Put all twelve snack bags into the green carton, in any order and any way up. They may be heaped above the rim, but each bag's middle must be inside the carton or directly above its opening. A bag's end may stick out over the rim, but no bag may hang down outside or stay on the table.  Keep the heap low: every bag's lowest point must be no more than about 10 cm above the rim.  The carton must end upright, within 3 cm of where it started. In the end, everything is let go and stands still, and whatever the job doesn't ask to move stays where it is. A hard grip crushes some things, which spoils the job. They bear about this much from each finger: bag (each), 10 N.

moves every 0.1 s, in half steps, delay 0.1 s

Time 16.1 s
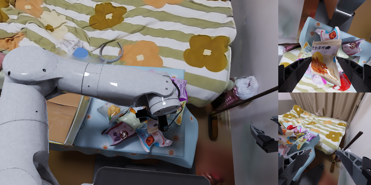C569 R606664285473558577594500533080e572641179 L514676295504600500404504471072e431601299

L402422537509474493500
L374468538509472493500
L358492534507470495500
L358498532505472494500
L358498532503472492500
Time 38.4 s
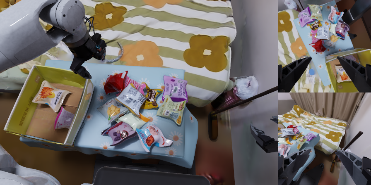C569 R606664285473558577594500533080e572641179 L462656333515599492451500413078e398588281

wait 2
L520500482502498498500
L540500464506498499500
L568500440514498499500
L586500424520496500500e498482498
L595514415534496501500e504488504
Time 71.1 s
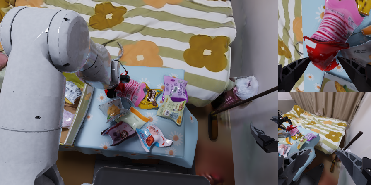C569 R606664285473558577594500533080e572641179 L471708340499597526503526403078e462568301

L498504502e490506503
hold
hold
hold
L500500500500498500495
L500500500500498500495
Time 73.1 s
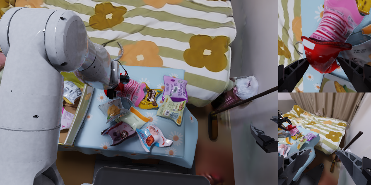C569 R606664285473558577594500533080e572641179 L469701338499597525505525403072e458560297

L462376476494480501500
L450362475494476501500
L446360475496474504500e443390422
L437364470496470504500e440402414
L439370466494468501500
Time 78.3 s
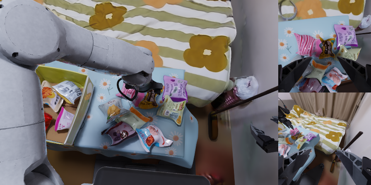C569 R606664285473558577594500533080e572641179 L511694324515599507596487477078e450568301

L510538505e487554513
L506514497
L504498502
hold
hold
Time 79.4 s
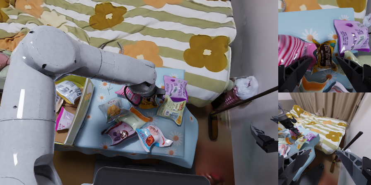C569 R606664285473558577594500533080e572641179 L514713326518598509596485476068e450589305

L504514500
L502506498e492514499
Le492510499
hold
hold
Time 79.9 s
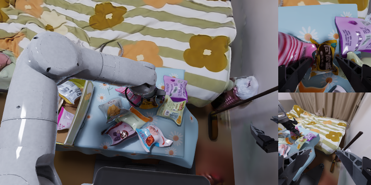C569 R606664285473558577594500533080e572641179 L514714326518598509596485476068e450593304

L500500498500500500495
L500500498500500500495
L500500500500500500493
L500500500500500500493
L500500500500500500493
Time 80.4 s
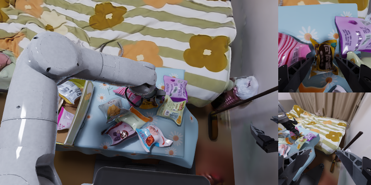C569 R606664285473558577594500533080e572641179 L514714326518598508596485476059e450593304

L500500500500500500493
L500500500500500500493
L500500500500500500493
L500500500500500500493
L500500500500500500493
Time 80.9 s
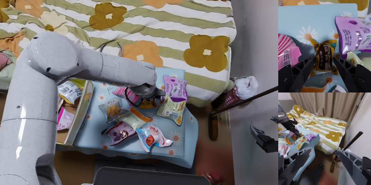C569 R606664285473558577594500533080e572641179 L514714326518598508596485476049e450593304

L500500500500500500494
hold
hold
hold
L500500500500500500507
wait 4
L498470500
L496438498
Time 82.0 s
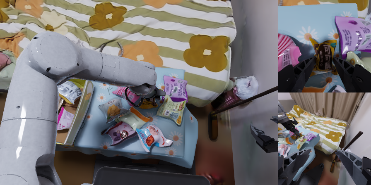C569 R606664285473558577594500533080e572641179 L513713325517598508596485476046e447590304

L500392502502504500500
L500366502502506500500e443434490
L503348506502506500500e437438484
L506346503500506498500
L480356494502512498500
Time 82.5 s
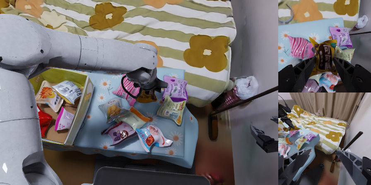C569 R606664285473558577594500533080e572641179 L513681324516598506595486473046e434576300

L447368487504514500500
L404416471502512502500e389468447
L377456462502514502500e372498435
L364488449498514502500
L362496448498514504500
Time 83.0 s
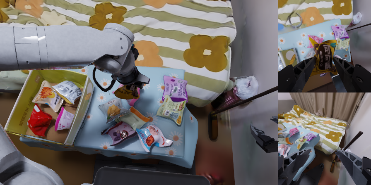C569 R606664285473558577594500533080e572641179 L487662318515599506591489460046e410569285

L363500446498512504500
L364500449498512502500
L364500449498512502500
L366500451500510500500
L368498453500510500500
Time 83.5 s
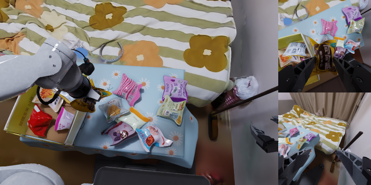C569 R606664285473558577594500533080e572641179 L452663306513599504585491449046e387572257

L341496444498514502500e502374359
L302500428496516504500e519360345
L269504413494514503500e543344347
L276550408492512503500e535388389
L294594406489512505500e516444435
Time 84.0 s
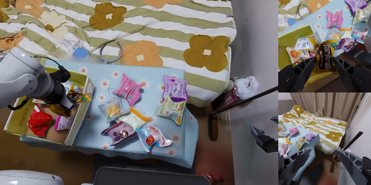C569 R606664285473558577594500533080e572641179 L430665302511599506579494439046e386562245

L361634418488510503500e487524489
L443648448490504501500
L496614480
L503580492
L498538500
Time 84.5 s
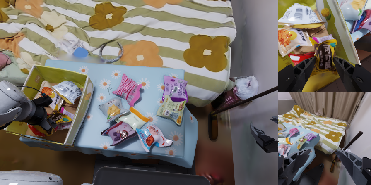C569 R606664285473558577594500533080e572641179 L412694292510600500575493435046e383569243

L500512498
hold
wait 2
L498504500
L498506500
L500508500
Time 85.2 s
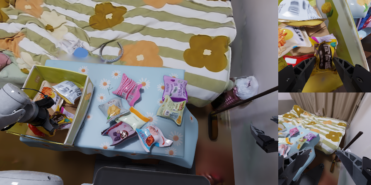C569 R606664285473558577594500533080e572641179 L412696292510599500576492435046e382573243

L500508500
L500508500
L498508500
L500508500
L500508502
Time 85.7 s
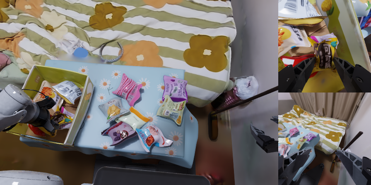C569 R606664285473558577594500533080e572641179 L412698292510599500576492435046e382575243

L500508502
L500500500
L500500500
hold
hold
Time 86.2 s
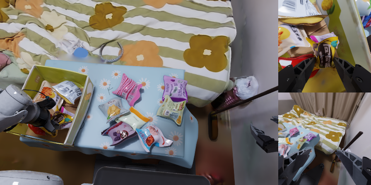C569 R606664285473558577594500533080e572641179 L412699292510600500576492435046e382576243

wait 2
L500500500500500500533
L500500500500500500533
L500500500500500500522
L500500500500500500505
hold
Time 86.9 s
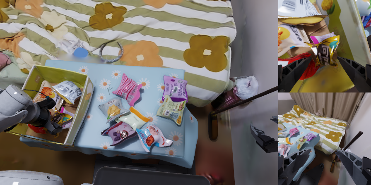C569 R606664285473558577594500533080e572641179 L412699292510600500576492435078e382575243

hold
hold
L500470502
L500438502
L541416510500510498500
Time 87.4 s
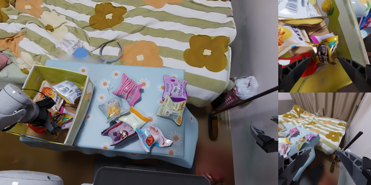C569 R606664285473558577594500533080e572641179 L413691292510600499575492435078e383572244

L585410514498520496500
L616408521499526494500
L624410526501526494500e505496529
L638426527501532490500e507514557
L636444523499538492500
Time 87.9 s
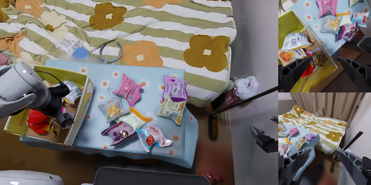C569 R606664285473558577594500533080e572641179 L441671297514599495558488420078e389565253

L651468521497542486500
L660482524497548486500e600424648
L657496519497550488500e623430643
L643502520499550490500
L647506520499548486500
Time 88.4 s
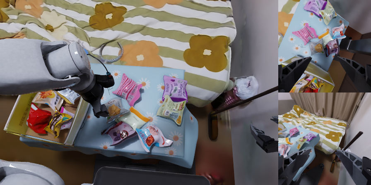C569 R606664285473558577594500533080e572641179 L476667303522597487523482404078e407559278

L649506522500546484500
L645522520500540484500
L643538522502536484500
L635560517501532488500
L629574517501526490500
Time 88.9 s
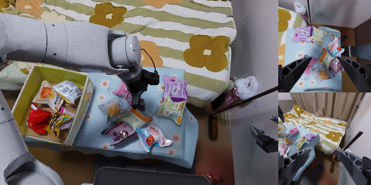C569 R606664285473558577594500533080e572641179 L516676310529593480483484403078e438567298

L619582516501522490500
L613582515501520490500
L571574509499512494500
L534566501498506498500
L508540501
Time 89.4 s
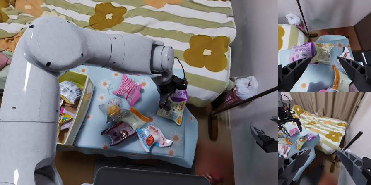C569 R606664285473558577594500533080e572641179 L535693313532592477471486405078e457581304

L503514494
hold
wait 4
L503526494
L507552491
L512566485
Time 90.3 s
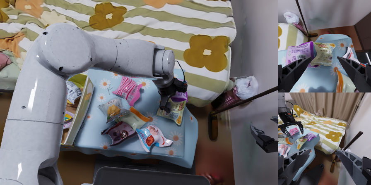C569 R606664285473558577594500533080e572641179 L536699312532592476470486406078e460587304

L517564486
L515546487
L509530493
L504514500
L502506500
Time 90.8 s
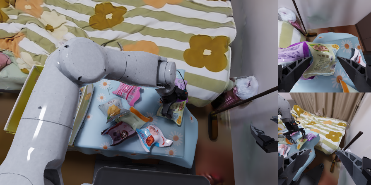C569 R606664285473558577594500533080e572641179 L539709309532592476470485406078e464595303

hold
hold
L500500500498500498495
L500500500498500498495
L498502502500498500493
L498500502500500500493
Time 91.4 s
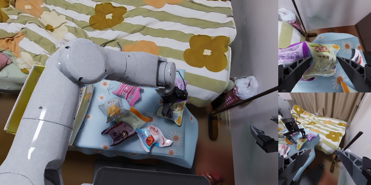C569 R606664285473558577594500533080e572641179 L539710309532591475470485406073e464595303

L498500502500500500493
L500500500500500500495
hold
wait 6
L494470503500500500495
L487440507500500500507
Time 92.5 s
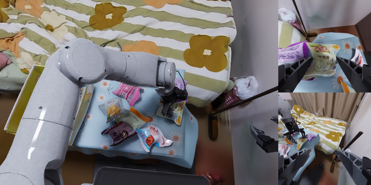C569 R606664285473558577594500533080e572641179 L538708309532591475470485406069e461592303

L460404514502500502500
L434386514504500504500
L418378516506498505500
L414378514506498505500
L410378511503500506500
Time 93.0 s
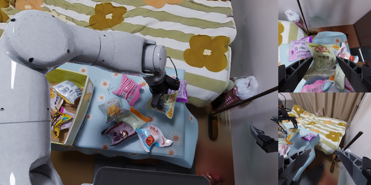C569 R606664285473558577594500533080e572641179 L522682312529593478472486405068e446572301

L406380513505500507500
L394396518507498507500e409426447
L382412519507498509500e407440441
L368444519507496511500
L359468520509496511500
